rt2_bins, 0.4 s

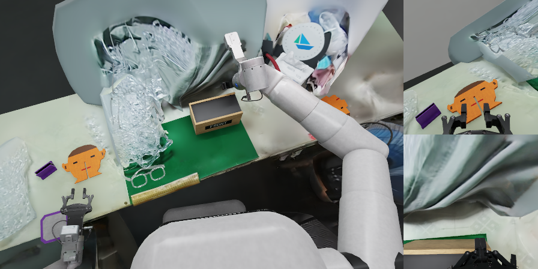R 579 -155 141, 50 7 -86, 14 -99 0, 0. L 273 416 78, 100 -1 -9, -4 -93 -37, 27. Camera 119 20 844, 37 -5 -93, -15 -99 0

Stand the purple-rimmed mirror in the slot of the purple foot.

0 128 128 128 128 128 128 255 98 137 130 186 107 137 160
